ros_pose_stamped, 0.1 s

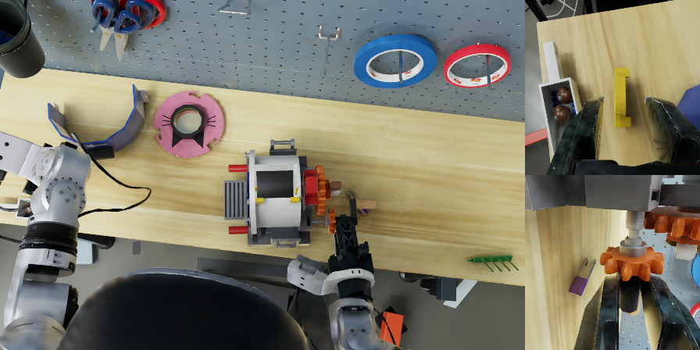R 217 -130 83, 90 16 -41, 40 8 91, 15. L 239 363 77, 12 62 -78, 98 -18 1, 32. Camera 105 -19 811, 23 3 -97, 14 -99 0
right_pose: {position: {x: 0.2171, y: -0.1299, z: 0.0834}, orientation: {x: 0.539, y: 0.644, z: 0.414, w: 0.351}}
right_gripper: {position: 0.0145}
left_pose: {position: {x: 0.2393, y: 0.3634, z: 0.0773}, orientation: {x: -0.723, y: -0.604, z: -0.260, w: 0.212}}
left_gripper: {position: 0.0320}

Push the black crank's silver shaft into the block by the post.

right_pose: {position: {x: 0.2163, y: -0.1221, z: 0.0831}, orientation: {x: 0.538, y: 0.646, z: 0.412, w: 0.350}}
right_gripper: {position: 0.0000}
left_pose: {position: {x: 0.2394, y: 0.3632, z: 0.0775}, orientation: {x: -0.723, y: -0.604, z: -0.260, w: 0.212}}
left_gripper: {position: 0.0319}
